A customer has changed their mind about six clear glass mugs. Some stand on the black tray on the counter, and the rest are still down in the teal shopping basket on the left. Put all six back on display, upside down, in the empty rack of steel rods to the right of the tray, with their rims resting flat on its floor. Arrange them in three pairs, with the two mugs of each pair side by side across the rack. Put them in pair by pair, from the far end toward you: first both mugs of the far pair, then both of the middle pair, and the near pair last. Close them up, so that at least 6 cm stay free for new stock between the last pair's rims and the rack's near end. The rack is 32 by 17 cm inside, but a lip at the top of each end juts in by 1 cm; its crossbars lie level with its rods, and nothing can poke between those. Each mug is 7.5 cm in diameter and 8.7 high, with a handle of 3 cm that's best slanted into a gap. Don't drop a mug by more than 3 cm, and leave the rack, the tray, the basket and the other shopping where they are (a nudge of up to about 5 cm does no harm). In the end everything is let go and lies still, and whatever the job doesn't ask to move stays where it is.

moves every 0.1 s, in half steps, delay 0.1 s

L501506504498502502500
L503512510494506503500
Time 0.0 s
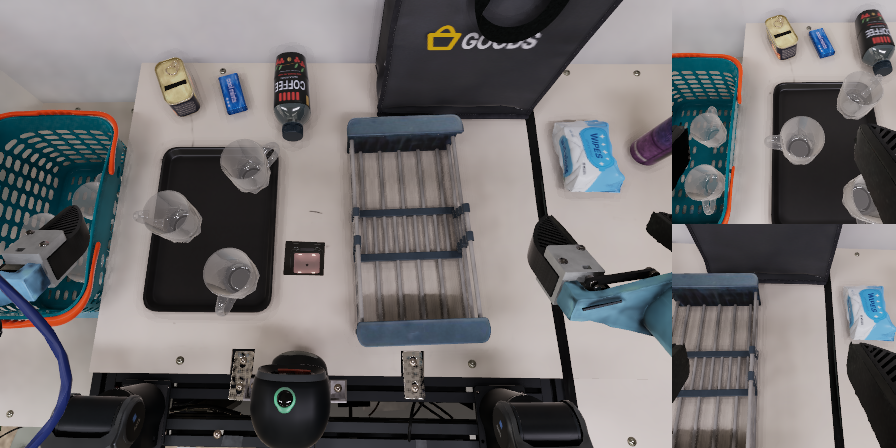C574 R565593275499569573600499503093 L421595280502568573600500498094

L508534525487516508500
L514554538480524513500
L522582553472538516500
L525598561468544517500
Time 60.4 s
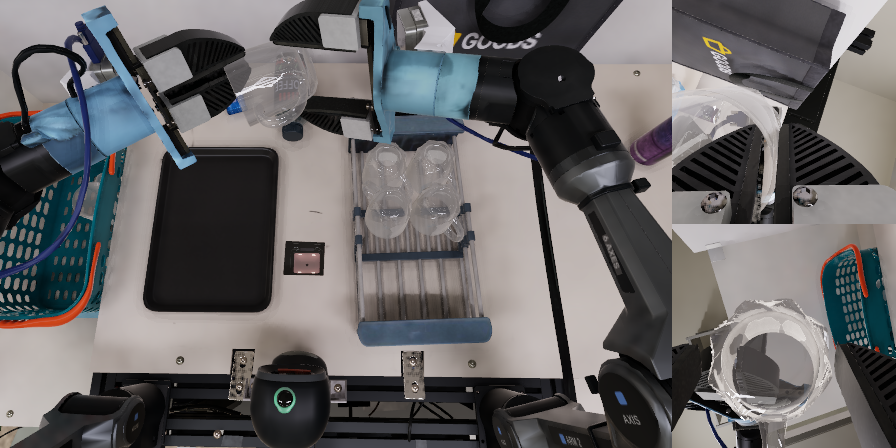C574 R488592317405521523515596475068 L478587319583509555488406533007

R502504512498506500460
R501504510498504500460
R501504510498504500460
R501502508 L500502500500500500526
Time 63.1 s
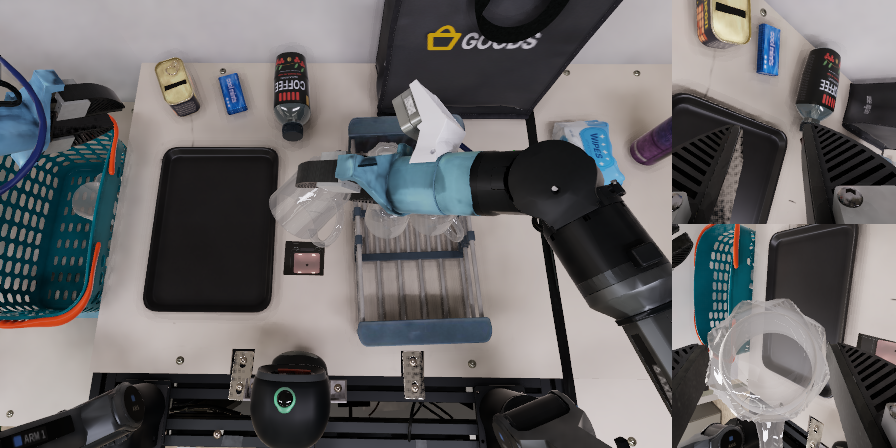C574 R498614291426564521567574511068 L419627326547570555570433526032

R558540457546478453490 L332590470481512561500
R560532467546478457490 L332582460478512558500
R561528473546480459490 L336574455476512554500
R560522479548478458490 L341572449473514550500
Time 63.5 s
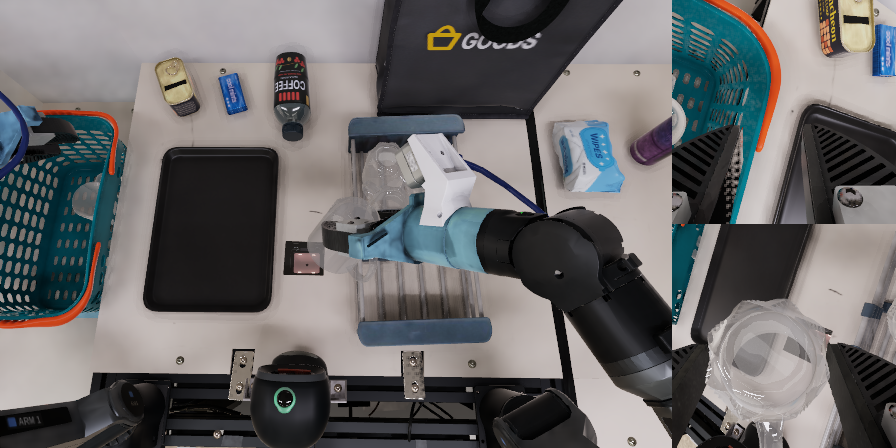C574 R508621282440576527579550535068 L393639321525586544589461525032

R558518485548478458490 L344572444473514548500
R557512492549478462490 L375584458475512538500
R554508496547478465490 L401594474480510531500
R545502501542482472490 L439614499489506520500
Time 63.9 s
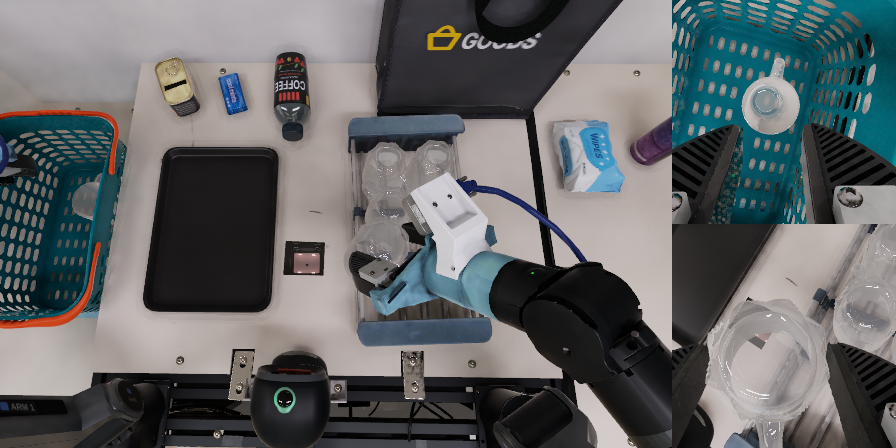C574 R517626277453580537581523553068 L371650313507595531596485522032

R535496507537484476490 L470632515494504513500
R524492511530488483490 L492632513495502507500
R514488514523492489490 L506622511497502505500
R506486513518496495490 L507586509
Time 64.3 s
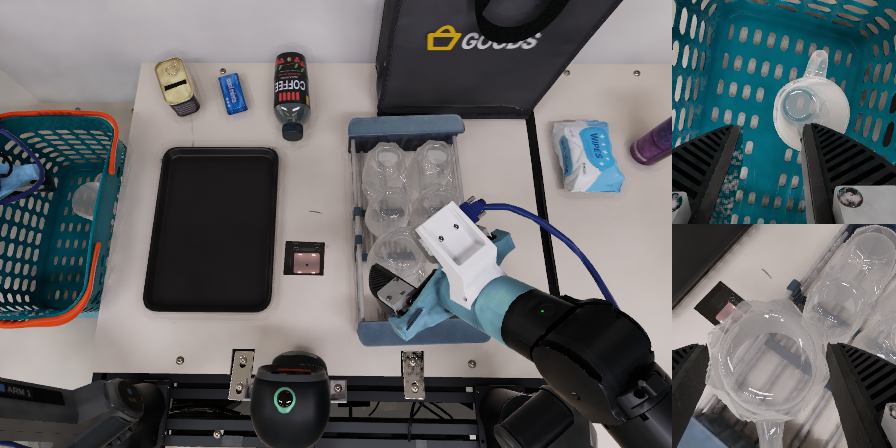C574 R523628275459580544578505562068 L367669313502596526598492520032

R502486514514498498490 L505558507
R500486514510498501490 L501534504
R500486514510498501490 L498520502
R498484514510500501490 L498516500
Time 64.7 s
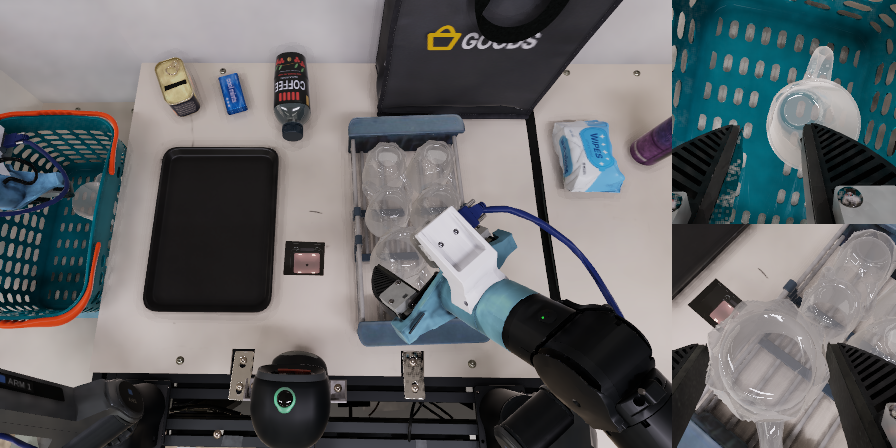C574 R523628275460579546577501564068 L368677314502596527598493519032

R500486512508500501490 L498514498
R501490510 L500514498
R501494504 L500516498
R498494502 L500514498
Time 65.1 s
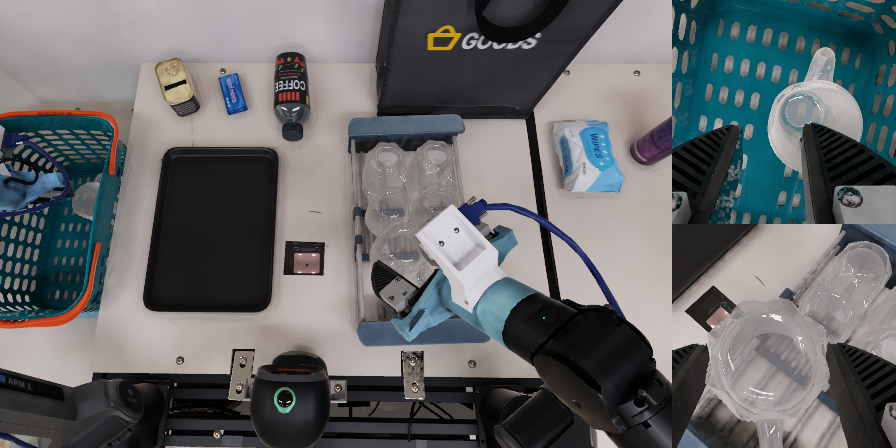C574 R523627277460578548577500564068 L367677315501596527598493520032

R498496502 L500508498
hold
hold
hold
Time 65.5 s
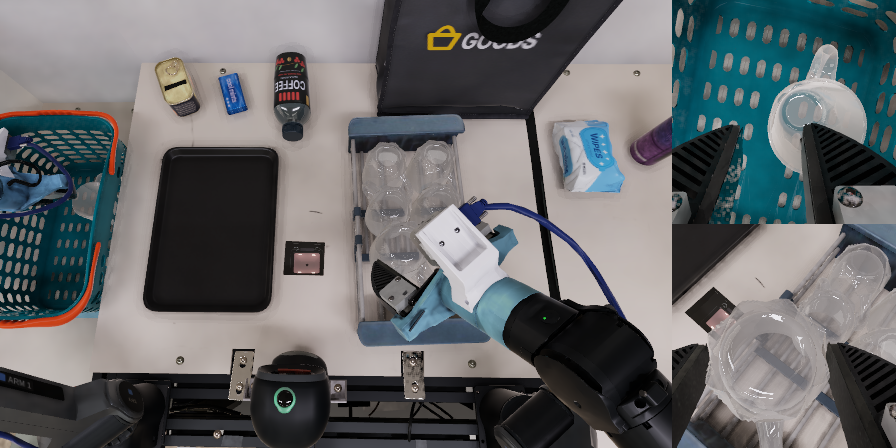C574 R523626277459577548577500564068 L368679314501596527598493520032

hold
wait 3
R504506497 L500506502
R506510497 L500512502
R513530492 L501530504
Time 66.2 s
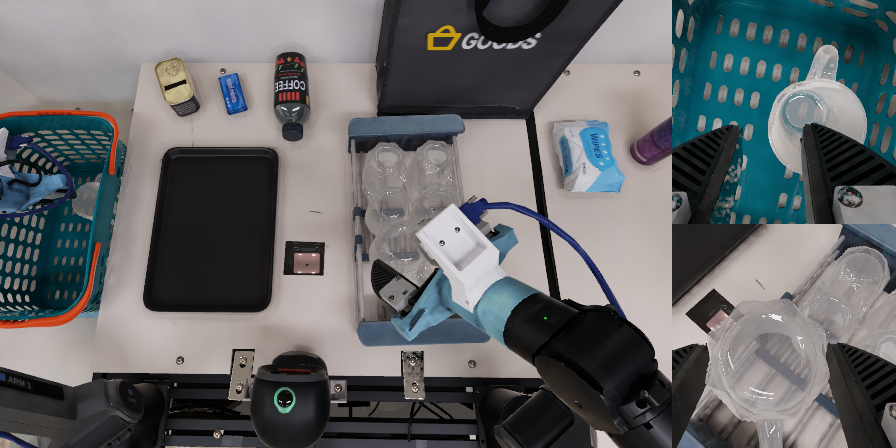C574 R523626277459577549576499565068 L367679314501596527598494520032

R520550487496500499490 L501544504500502498500
R518570485 L501552504
R512580488 L501552504
R505582493 L498548502
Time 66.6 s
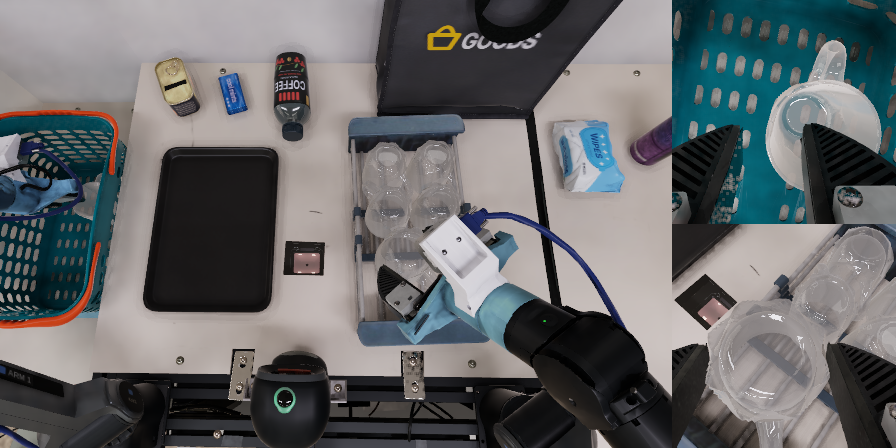C574 R525633276460578548576499565068 L368686315502596526598493518032

R502582498 L498544502
R500576502 L498532502
R499572504 L498522500
R497556508 L498510500500500500468
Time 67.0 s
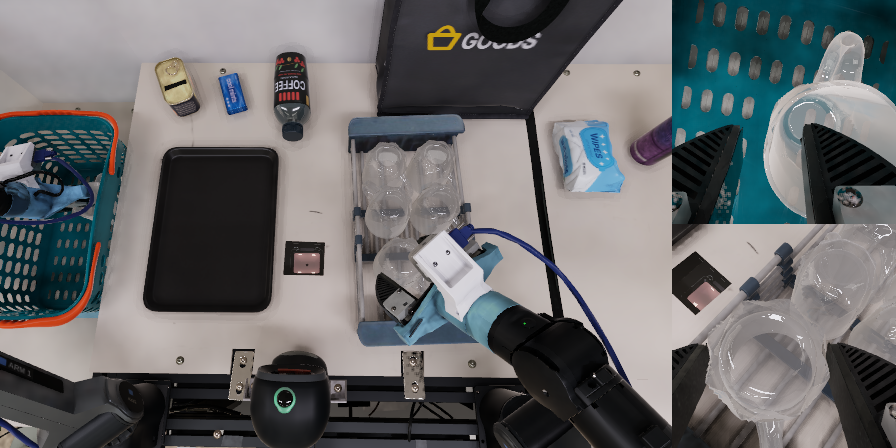C574 R525645276459577548575499566068 L368692315502596526598493518032

R496544511 L498504500500500500468
R494530515 L500502500500500500482
R494524515 L500500500500500500494
R498524512496504499490 L500494500500500500494
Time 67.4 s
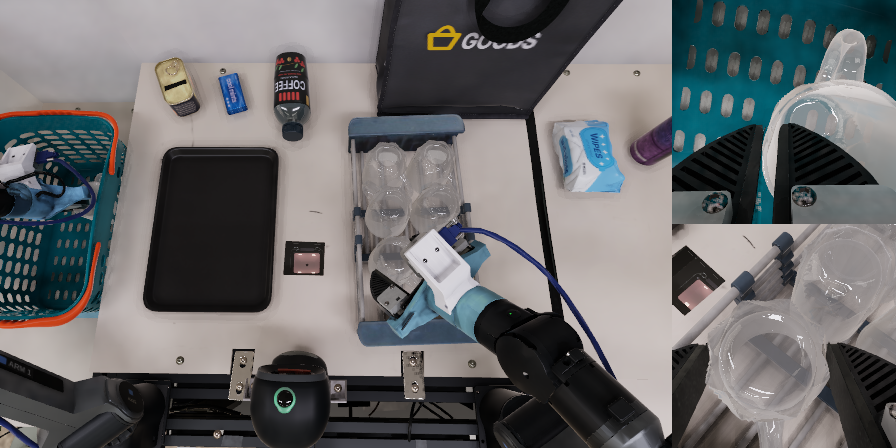C574 R524650278459577549575499566068 L368693315502596526598493518007

R499524508 L500490500500498500494
R501520504 L500472500
R502518500 L500456500
R501516496 L498420498
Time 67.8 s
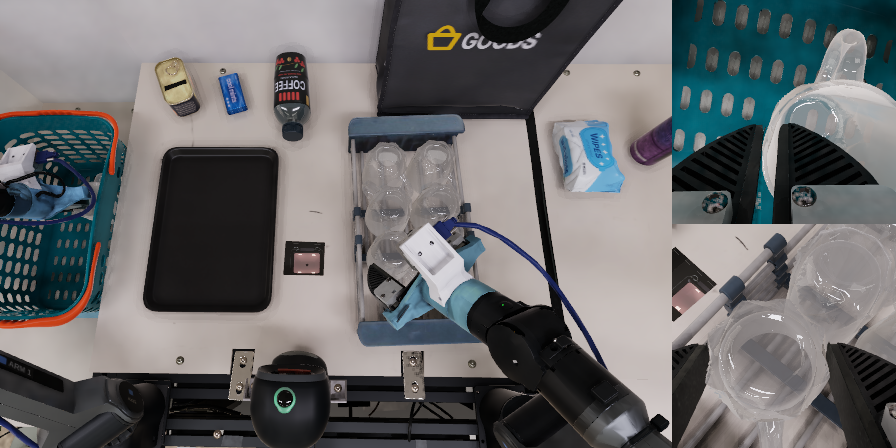C574 R523652280460577549576498565068 L368693315502597526598493518007

R503516493 L492388501
R505514491494502501514 L484362504507500503494
R505512491494502501508 L478352501509498505494
R505510491494502501506 L473340498511496508494
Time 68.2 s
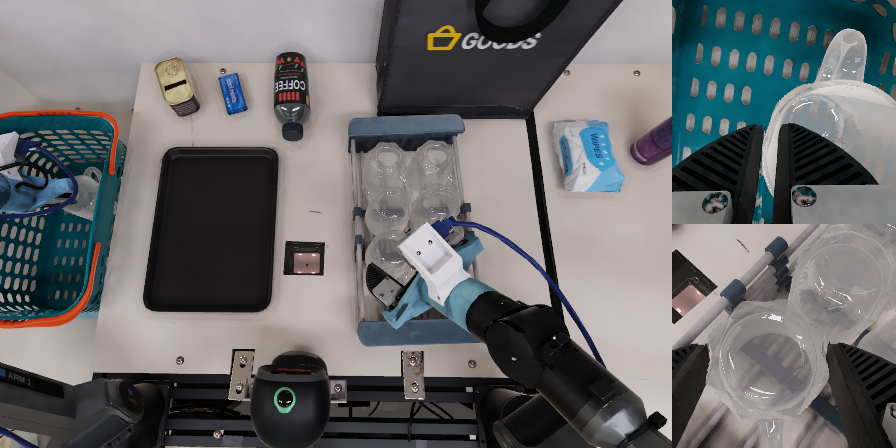C574 R523652281459577550576498565072 L369679314504597525598492516007

R504512489494502499500 L473330492514494512494
R506508487 L478330489518492513494
R506502487498502500500 L484332490520492513494
R506480483507500505500 L510346497523492507494
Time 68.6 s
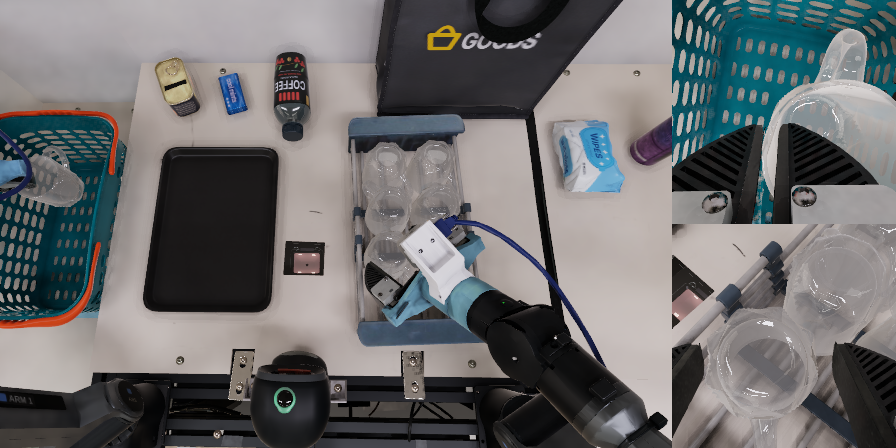C574 R523651281459576551577498564076 L366656313499595531598495517007

R507464481512500510500 L531356504527492502494
R511442476520500515500 L563380517531490489494
R512428474525500519500 L590398535534490481494
R505422477518504526500 L622412547536492468494
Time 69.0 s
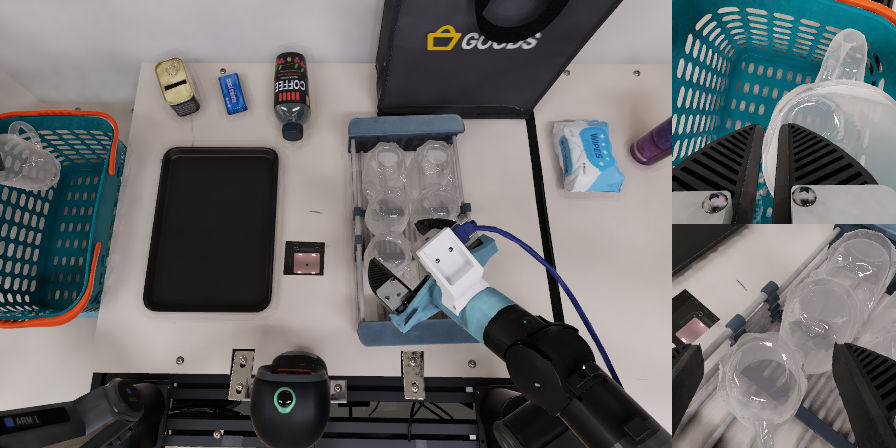C574 R524641281454565560577496563076 L371637313498591542598493521007

R499422480508506529500 L643420550536492458494
R479436493485508537500 L652418546537492452494
R462444504466510541500 L652412542539490448494
R442450515450510546500 L644406533537490448494
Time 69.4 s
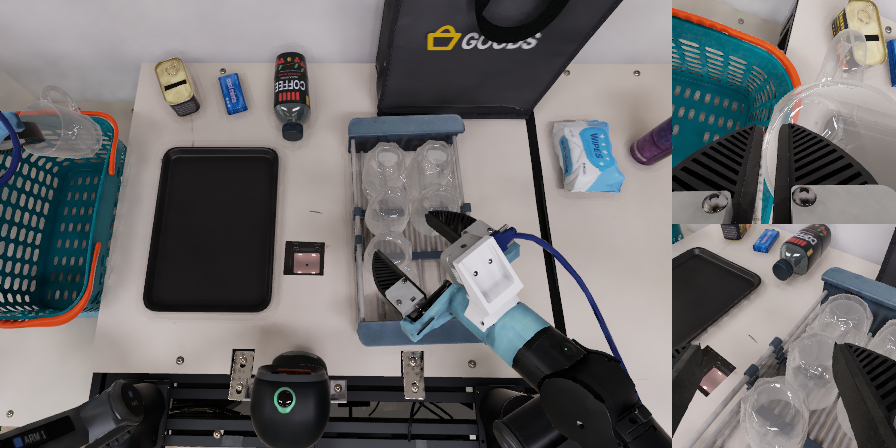C574 R522623281445550567580510559076 L397628321518580557591465520007

R428458521440506547500 L637404526535490446494
R423464524437504550506 L636398516530490443494
R421462524439502549506 L639394508529490437494
R417454526439498551507 L631392497525492436494
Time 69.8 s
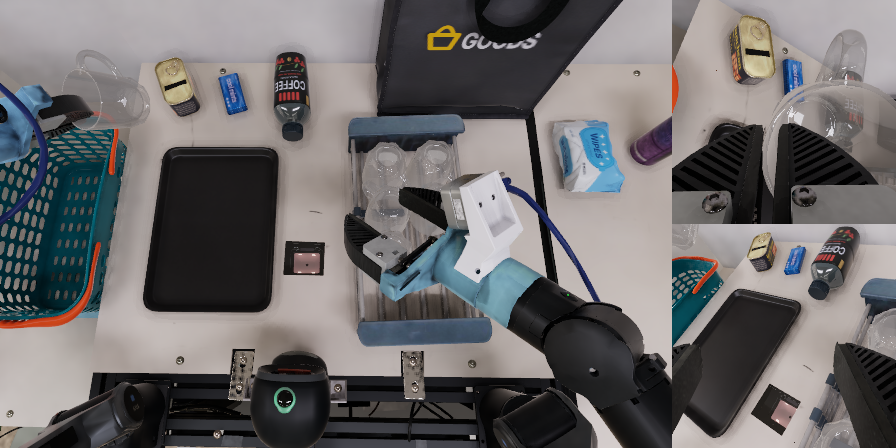C574 R512614287436551557577542549079 L418618324535566567578440518007

R414444531439496553500 L624394490523492436494
R412434537440492557506 L614392479519494435494
R411428539442490559505 L609390472516494431494
R417420543444486561507 L598392465512496430494
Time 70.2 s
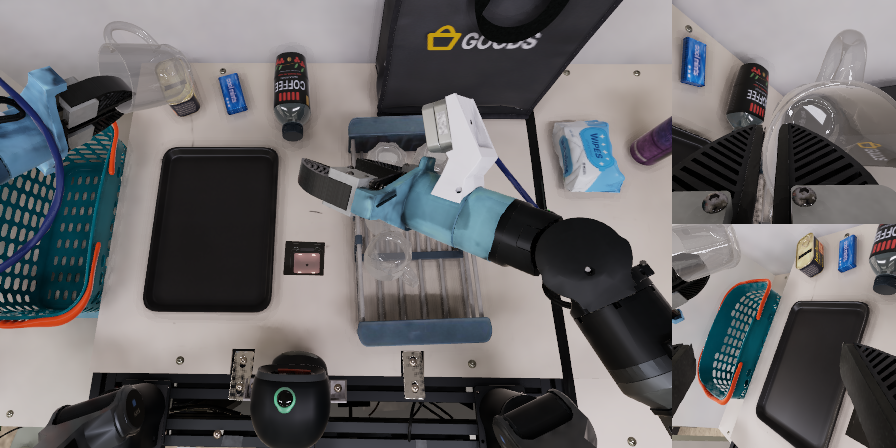C574 R499602296422544545559574531086 L439606322551545573553416515007

R422414544447482562505 L589394461508498432494
R432408546451478564500 L578398454506498432494
R441404549453476566500 L572400451504500433494
R458412543460476558500 L556412453503500441494
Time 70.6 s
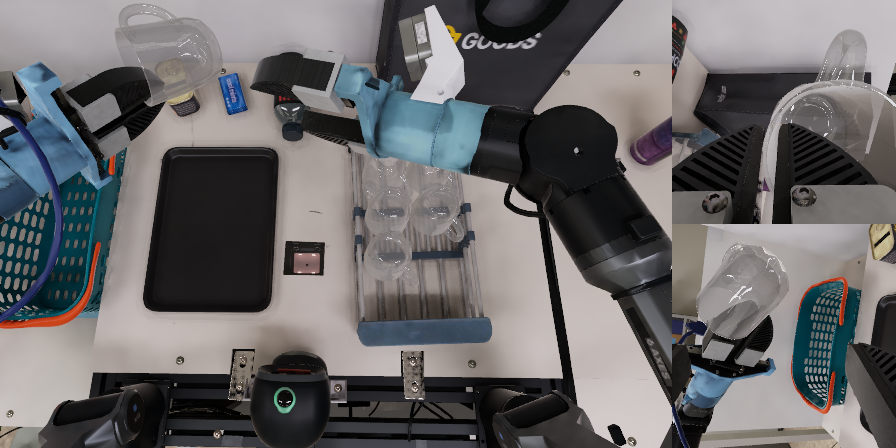C574 R487586307408524532528595511092 L454595316562524574520403514007

R471420535467476553500 L541420460503502449494
R482446517477480538500 L526436470503502463494
R488466504484482527500 L515448478502502473494
R493486491490486514500 L510458482504502483494
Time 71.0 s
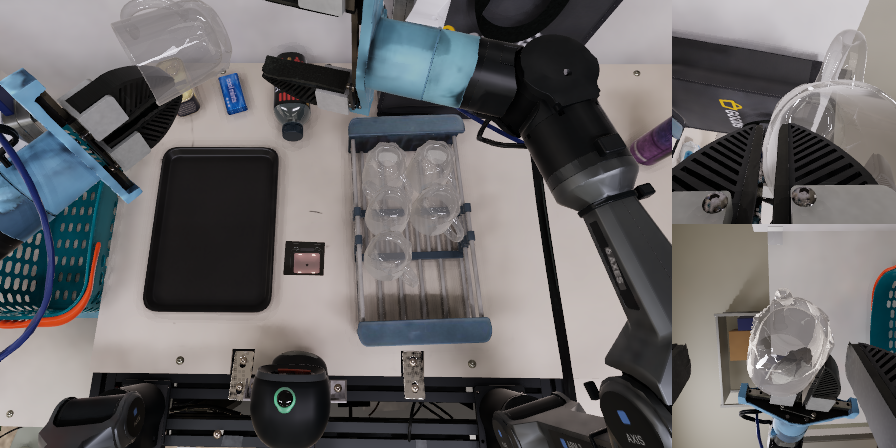C574 R483574316403501524501600497092 L461587311566509575495402517007

R494496487493488507500 L506464487507500491494
R496502484495490505500 L506466487507500493494
R496504484496490503500 L504466489507502495494
R496506484496490503500 L504466489507502495494
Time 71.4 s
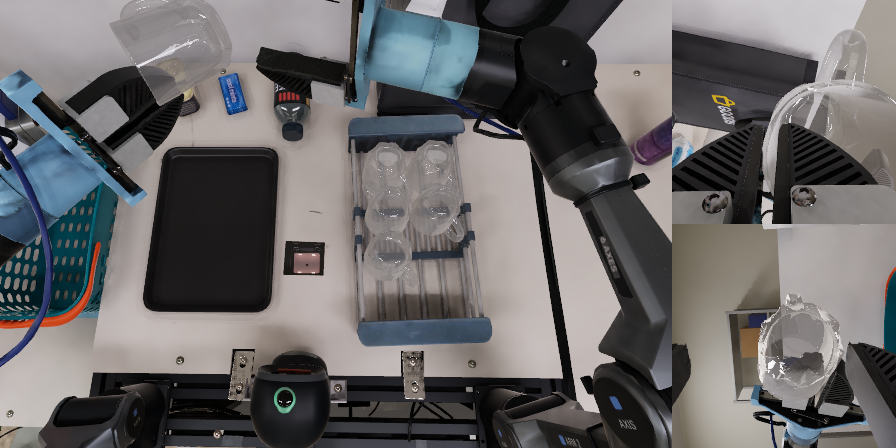C574 R482572317403500523499600496092 L461587311566509575493402518007

R496506484496490503500 L504466487507502495494
R498504486496492503500 L504468489507502495494
R499504492496494503500 L503474492508502497494
R499504496 L503484495
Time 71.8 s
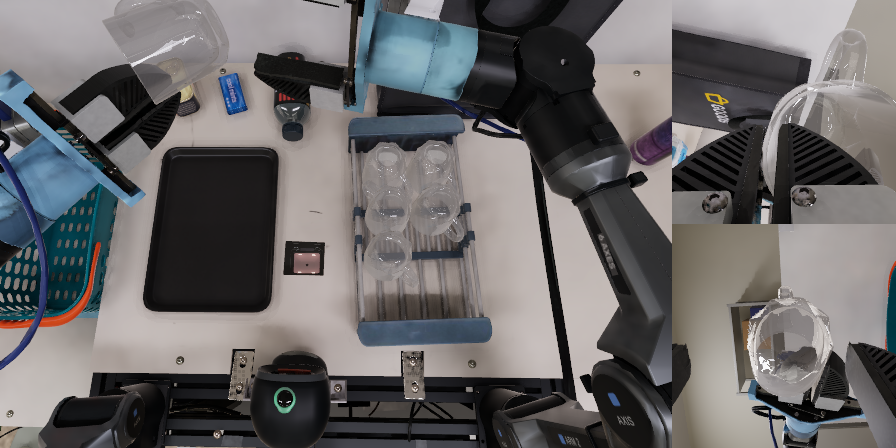C574 R482572315402499519498600495092 L461584310566506575491402515007

R500506500 L502492498
R500504500
hold
hold
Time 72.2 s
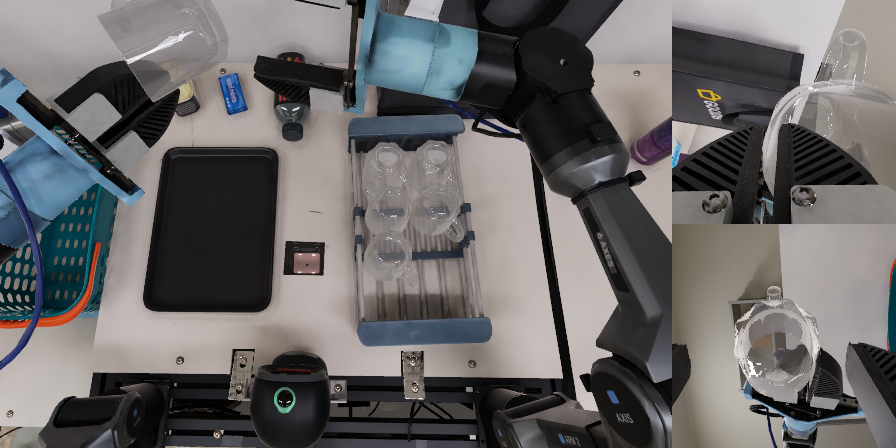C574 R482573315402498518497600494092 L462582309566504575490401514007

hold
hold
R490502503
R483502507500502498500
R457502510497502496500
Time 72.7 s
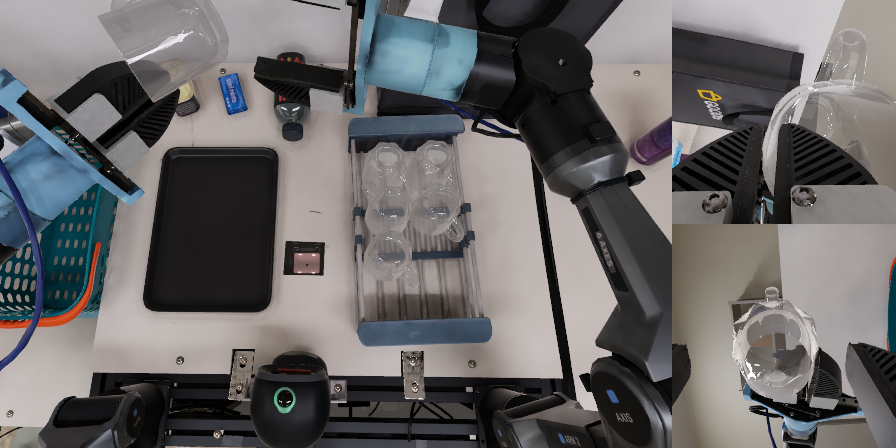C574 R482573315402499518497600493092 L462582309566504575491401514007

R436498516497502494500
R428496507
R433496498
R454496493
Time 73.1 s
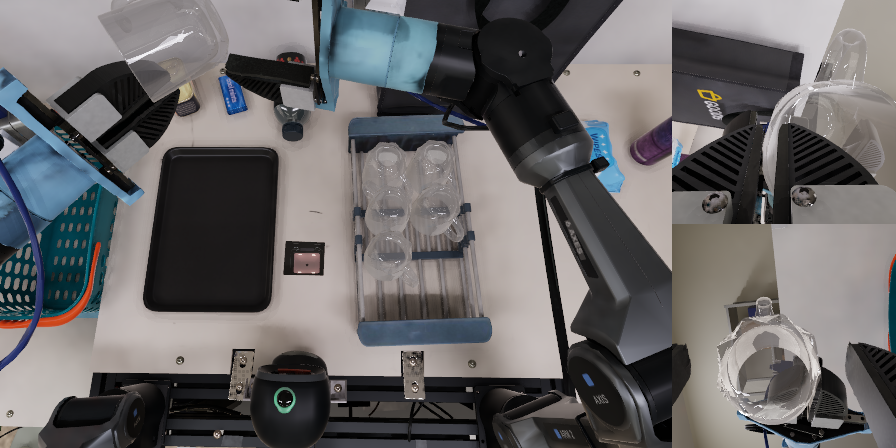C574 R472574316402501518499600490092 L462582309566504575491401514007

R471494492
R485494496504502497460
R492494499502502498460
R494492501504502497460
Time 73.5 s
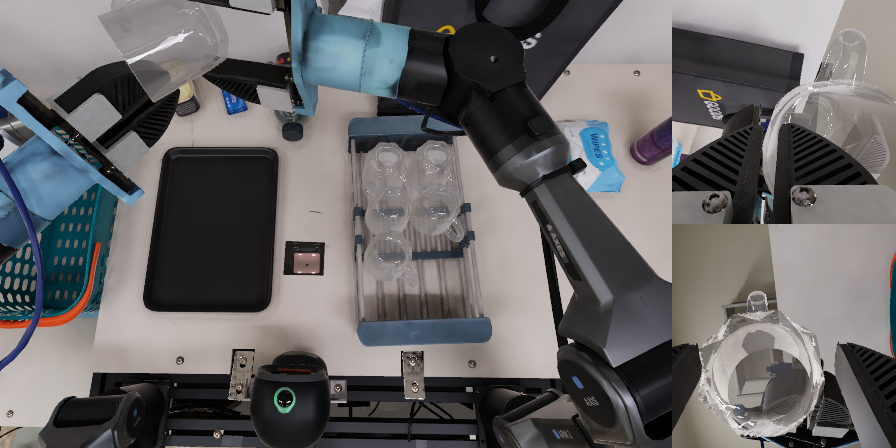C574 R469574316402501519499599490074 L462583309566504575491401514007

R494496501504502497460
R494496501504502497460
R494496499504502497460
R495498497 L500500500498500500526
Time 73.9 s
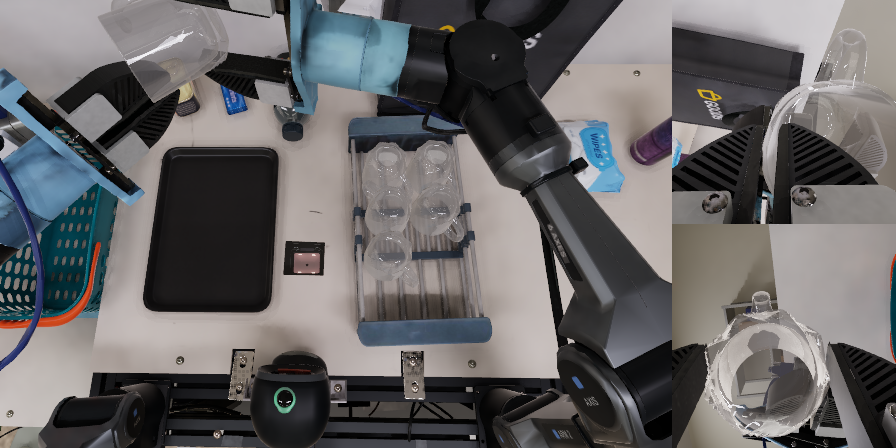C574 R469574316402502519500599490068 L462582309566504575491401514007

R495498497 L500500500500500500526
R497498496 L502502500498500500519
R500490498 L502510500
R502490500 L500510500
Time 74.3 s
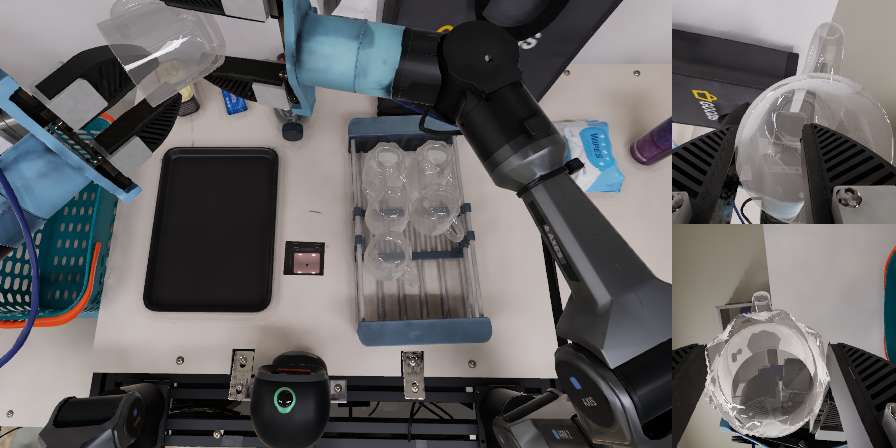C574 R468575315402504519502600491068 L462581309566503575490401513031

R502490500 L500510500
R502490500 L500508500
R504490501 L495508497
R506492501 L489508494
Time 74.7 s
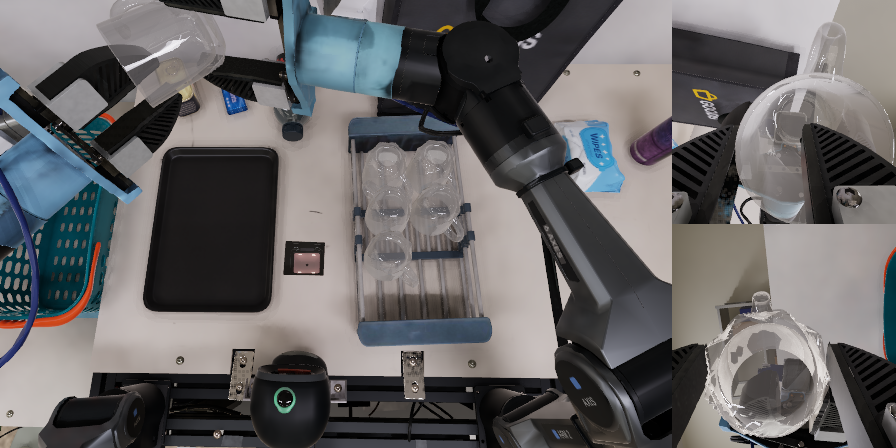C574 R468575315402504519502600491068 L462581309566503575490401513031

R517494506 L478508485501502504500
R526496510502502500490 L468510474499502506500
R544504510511504494490 L476526463497508519500
R558510508518506487490 L489542453494512529500
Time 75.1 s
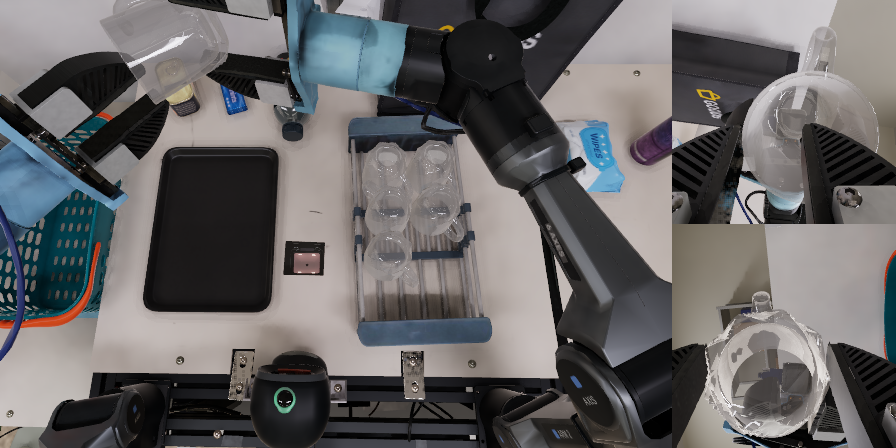C574 R469575316402504520502600492068 L458581307567505574493401512031

R580524494530508473490 L507560448492516544500
R594532482541510464490 L517566449494518553500
R606544468548510455490 L513570452497518563515
R612552461553508450490 L507572454498518569515
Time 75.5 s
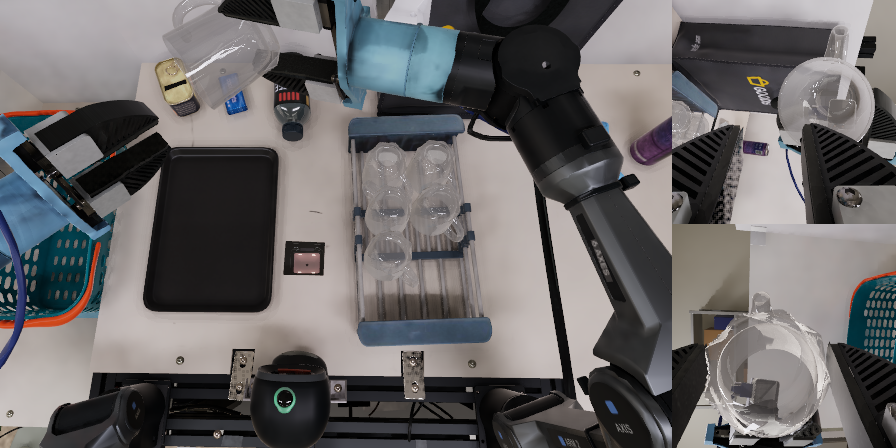C574 R484579316405515528519597512068 L459591297570526567522404515038

R609562458551506446490 L492566459503516574518
R605566456546506445490 L476562463505514574511
R606574450544504443490 L459550472509510573516
R609580443544502439490 L450540479510506569511
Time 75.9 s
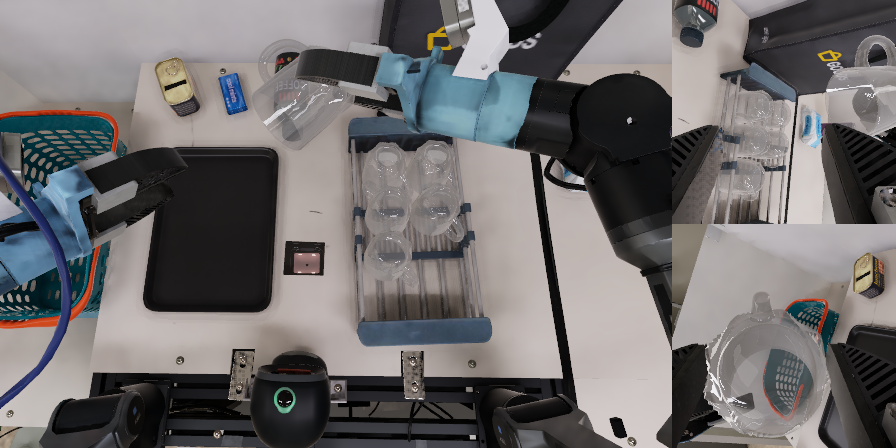C574 R500588310412532536544583534068 L458600290562549561556418509058

R612590437541500437490 L437524485514504571516
R611596433539498434490 L426512491518500570511
R609600431535496434490 L417494498522498569517
R605604430531494433490 L413482503524496567512
